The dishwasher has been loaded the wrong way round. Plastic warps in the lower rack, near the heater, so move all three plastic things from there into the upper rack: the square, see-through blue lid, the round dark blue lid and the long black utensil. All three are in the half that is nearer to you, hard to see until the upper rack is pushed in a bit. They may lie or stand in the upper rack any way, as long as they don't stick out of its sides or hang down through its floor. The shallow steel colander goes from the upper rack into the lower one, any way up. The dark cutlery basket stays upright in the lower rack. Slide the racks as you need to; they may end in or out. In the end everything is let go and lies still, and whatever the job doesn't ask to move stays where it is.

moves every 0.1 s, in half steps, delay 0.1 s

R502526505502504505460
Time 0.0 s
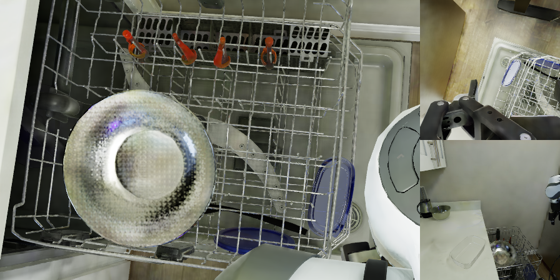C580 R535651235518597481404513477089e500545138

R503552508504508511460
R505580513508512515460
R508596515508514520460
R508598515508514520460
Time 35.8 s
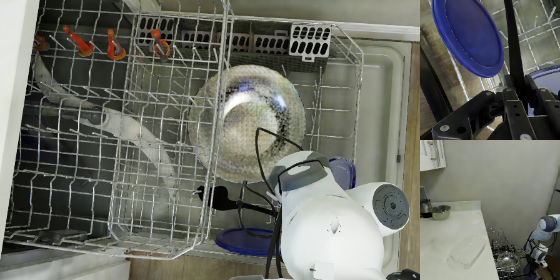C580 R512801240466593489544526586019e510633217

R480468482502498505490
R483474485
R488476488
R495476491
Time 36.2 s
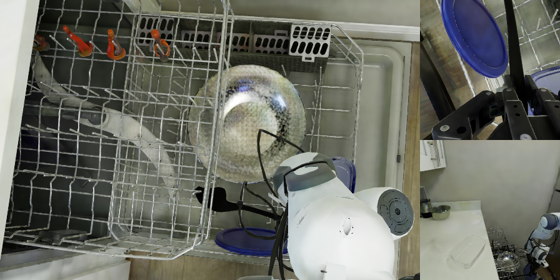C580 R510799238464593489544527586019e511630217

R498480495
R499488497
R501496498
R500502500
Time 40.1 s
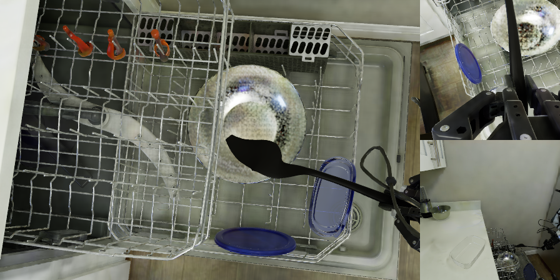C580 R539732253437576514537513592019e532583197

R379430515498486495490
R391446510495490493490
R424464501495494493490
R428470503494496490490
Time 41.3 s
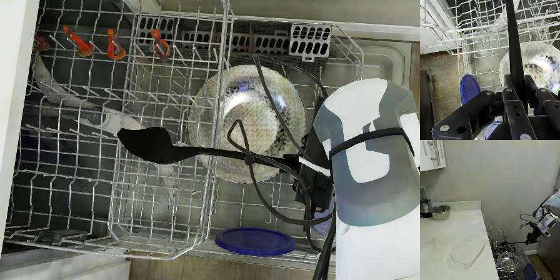C580 R500718266439579505521510597019e513572195

R424492515496502489490
R416494522496502489490
R431494520496502489490
R428498525496502489490
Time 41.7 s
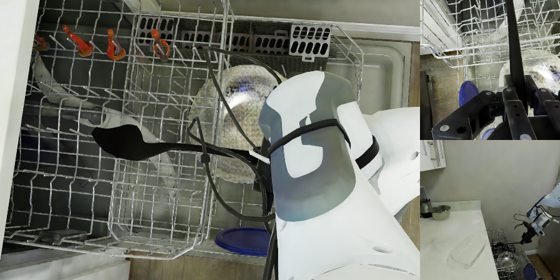C580 R489718268442581503519510598019e508572196

R427504532495502491490
R422510538495502491490
R436514531495502491490
R434524535495502491490
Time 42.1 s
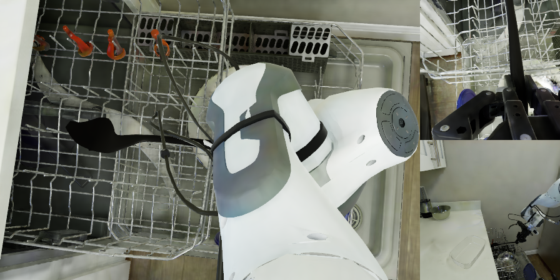C580 R478717273443582502517510598019e503572197

R433532539495502491490
R427538545495502491490
R440534538495502491490
R439540539495502491490
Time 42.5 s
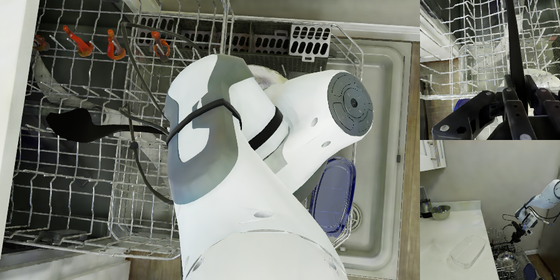C580 R468720277445583501517510598019e498576200

R438546541495502491490
R431552547495502491490
R443546539497502492490
R445556540497502492490
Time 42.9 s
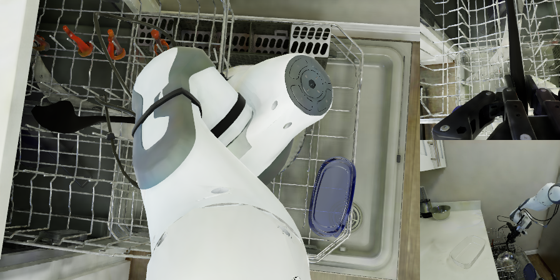C580 R458724282446584500516511598019e494582204

R447564541497504492490
R443574544497504492490
R456562536497504492490
R464572529497502492490
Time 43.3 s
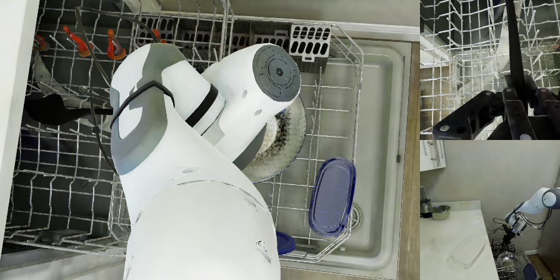C580 R451732287447585499516511598019e491589209

R473574525499502493490
R478576523499504493490
R484560519498504495490
R486554515498504495490
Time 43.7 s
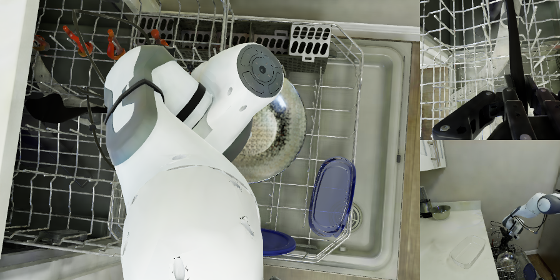C580 R447741289447585499516511598019e488598212

R489546514498504495490
R489540513501502494490
R490538511501502494490
R489532508501502494490
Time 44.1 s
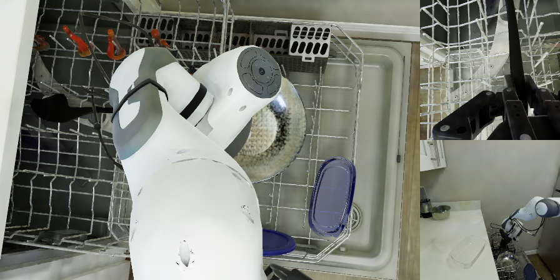C580 R447747290447585499517512598019e488603214

R490530506
R491528505
R493528505
R493528505
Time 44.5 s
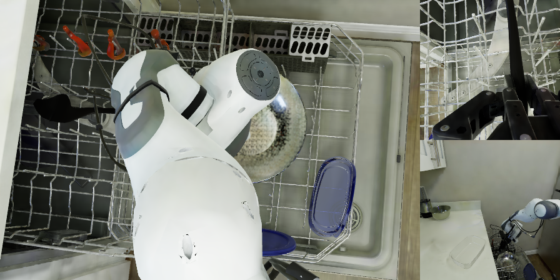C580 R447751290447585499517512598019e488607215

R493522505
R491516505
R491510505
R491506505500500496514
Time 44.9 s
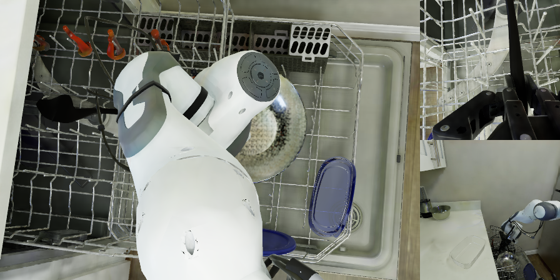C580 R447753290448585499517512598018e488609215

R492506503500500496510
R496504503500500496510
R502504501
R504504500
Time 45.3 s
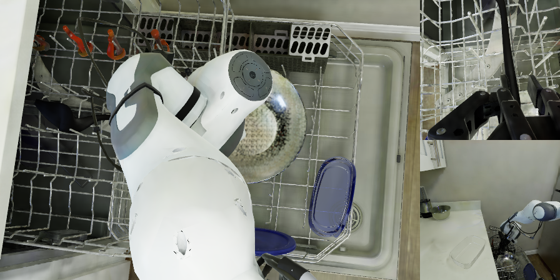C580 R445753291449586499517511598028e487609215

R505502498
R505502498
R505500498
hold
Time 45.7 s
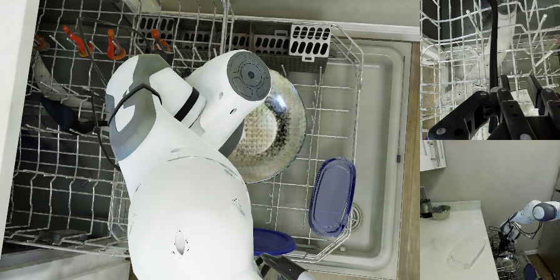C580 R446754291450586499517511598028e486609215

hold
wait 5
R512474497
R525452494
R546414487500500500511
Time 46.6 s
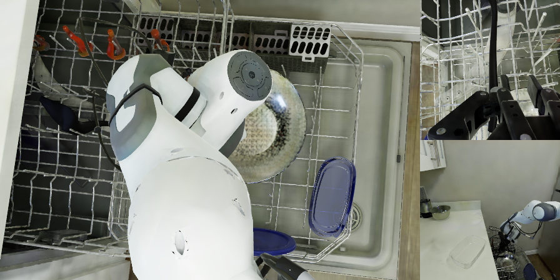C580 R446754291450587500518511598028e487608215

R560382476500498500511
R576360452499496502509
R586352433501494503500
R565388434500494504500
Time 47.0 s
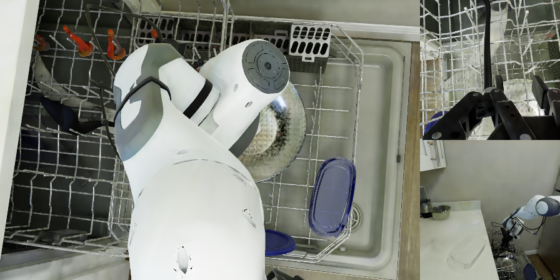C580 R454742292452587501519509598040e489599212

R561416420501492503500
R556442411501490503500
R559454404501490503500
R544462423503492504500
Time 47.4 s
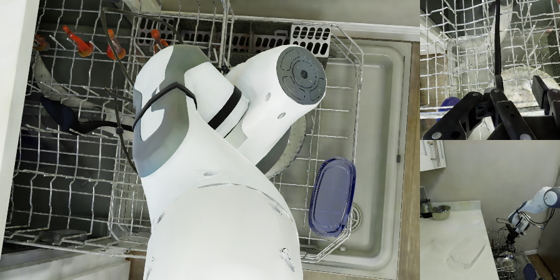C580 R464731285452588501518509598040e494586207

R545474424503492504500
R544486422505492504500
R547498412505492504500
R536498429505494504500
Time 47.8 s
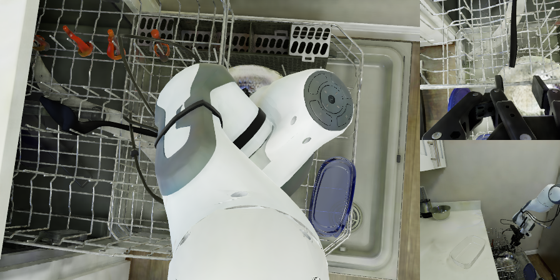C580 R472730275452588499515510598040e497581204

R536506431507496503500
R536514431507496503500
R536522424507496503500
R528516438507496503500
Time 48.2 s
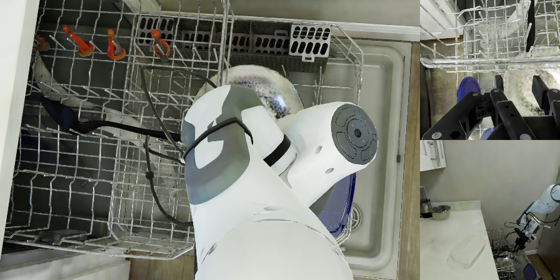C580 R478734266452587498513510599040e500579203

R527524440507496503500
R524532441507496503500
R528544433507496503500
R521538448505496503500
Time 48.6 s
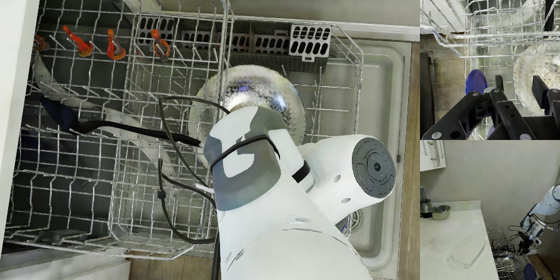C580 R483738257451587497512510599040e503580203

R521548448505496503500
R520554450508498502500
R521564443508498502500
R514552451505498503500
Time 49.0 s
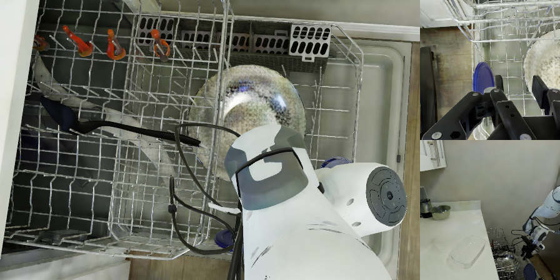C580 R487745249451587497511509599040e507583205

R514556453505496503500
R513562455505496503500
R513570455508496502500
R509558467506498501500
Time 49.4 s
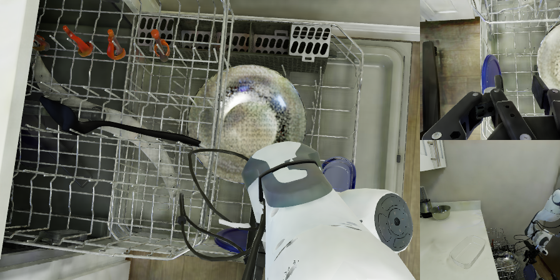C580 R490754241451587496510510599040e510589208

R506566469506498501500
R504574473506498501500
R503584470508498502500
R502568477508498502500
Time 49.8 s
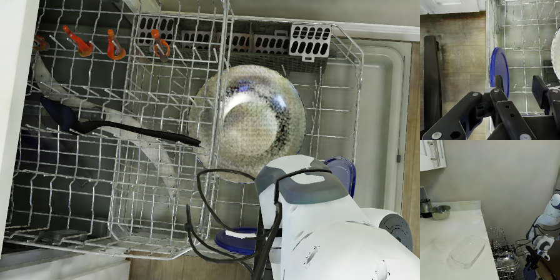C580 R492763235451587496509510599040e514596210

R501574479506498501500
R499576484506500501500
R495576487506500501500
R491574487506500501500
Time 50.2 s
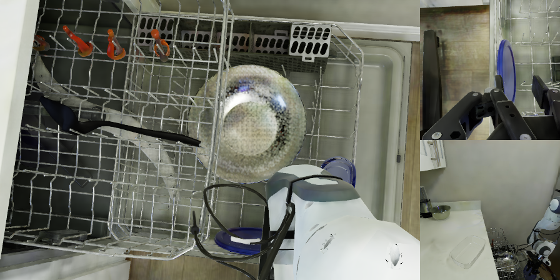C580 R493773230451587496508510599040e517605213

R491566491506500501500
R491556496506500501500
R491544500508500502500
R492532503508500502500
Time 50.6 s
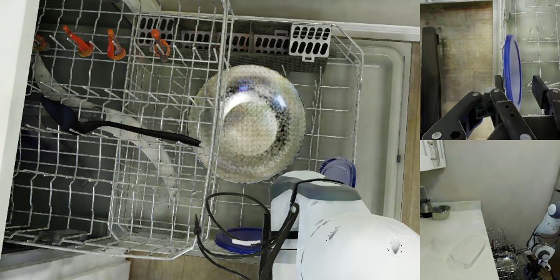C580 R492782227451587495508510599040e519614214

R491524505506500501500
R491522505507500499500
R490520506507500499500
R489520504506500501500
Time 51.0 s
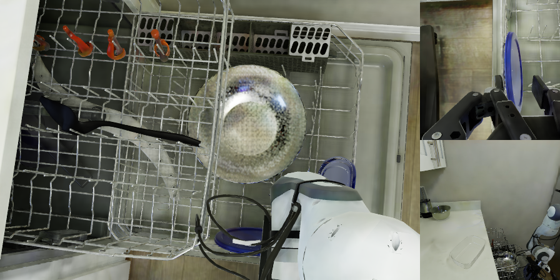C580 R492786227451587496508509599040e519618215

R488522501
R490518502
R492512503
R493506505
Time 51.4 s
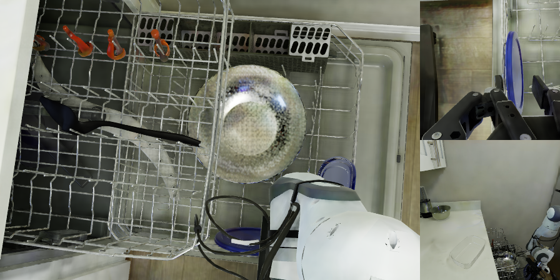C580 R491789227451587496508509599040e519621215

R493502505507500499500
R495500506507500499500
R495500502
hold
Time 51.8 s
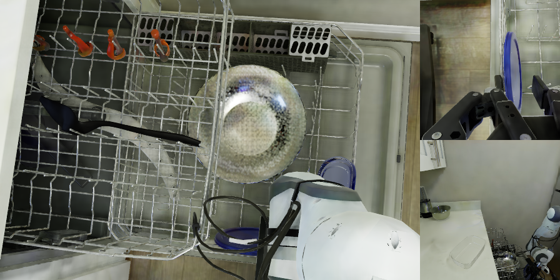C580 R490789227451587498508507599040e520622215

hold
hold
hold
hold
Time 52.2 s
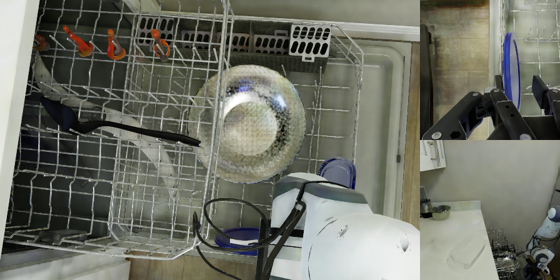C580 R490789227451587499508506599040e521622214

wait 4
R491516500
R483532498
R472552498
R465568499
R465572499
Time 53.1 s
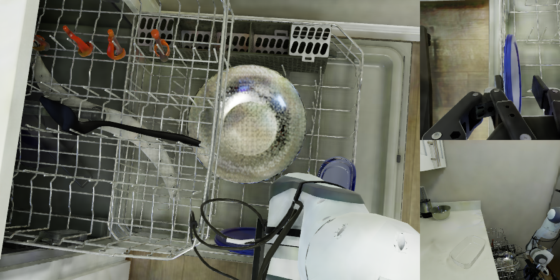C580 R488792227450587499508506599040e521625215

R469570500
R476558504
R484546506
R491530509
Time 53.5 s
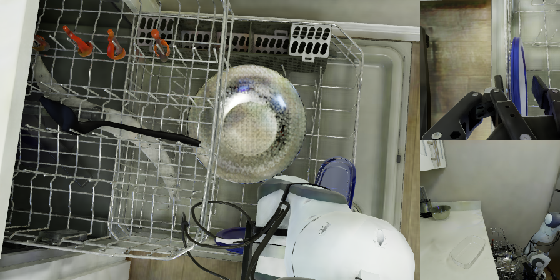C580 R483801226450587498508507599040e519634215

R498518508
R501510516503498499488
R504506524503498499488
R505506531501498498491
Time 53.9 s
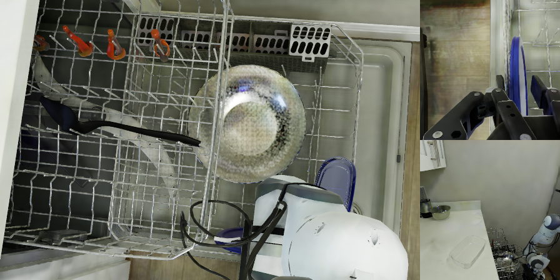C580 R482803227451587499508506599032e518637215

R507508532
R510512529
R512516526
R513518524
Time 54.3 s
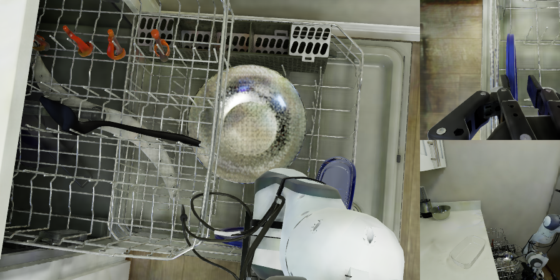C580 R484803232452588500508504600028e517637215

R514520522
R514522522
R514522522
R514522522
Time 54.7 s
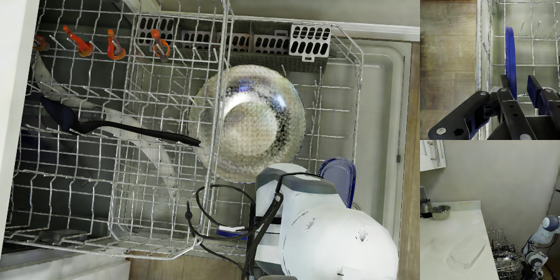C580 R486805235452588500508504600028e515638215

R515522520
R509516513
R504512506e477510502
R499508502496500503472e479506503
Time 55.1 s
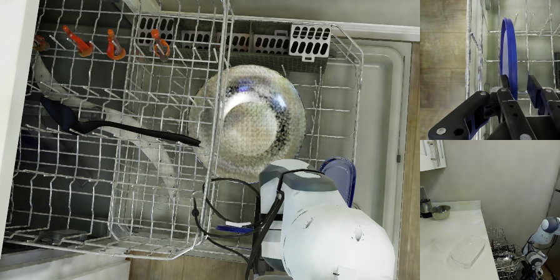C580 R489807238452588501508503600028e514640215

R496506498495500502472
R496504500495500502475
R496502500496500503486
R497502501496500503492
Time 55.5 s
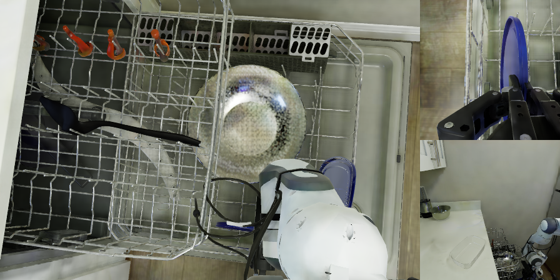C580 R489808238452588500507504600008e513641215

R497502501497500501492
R497502501497500501492
hold
hold
